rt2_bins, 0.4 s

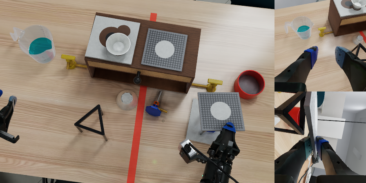R 266 -223 128, 96 -20 -17, 18 3 98, 4. L 225 269 251, 83 -23 -51, -26 -96 0, 27. Camera 66 -31 899, 31 5 -95, 16 -99 0

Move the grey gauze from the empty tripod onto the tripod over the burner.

0 127 126 119 127 127 127 211 128 128 128 128 128 128 178
